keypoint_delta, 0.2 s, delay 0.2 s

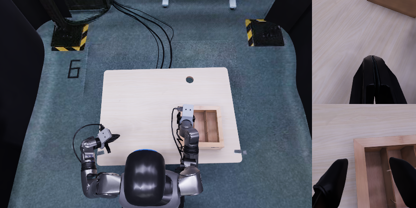R 132 1039 353, 7 69 72, 100 -1 -10, 50. L -210 1069 246, 75 52 42, 50 -2 -87, 0. Camera 1216, -2 93 37, 100 2 0

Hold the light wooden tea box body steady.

R496498500493498501503496503 L500500500500500500500500500
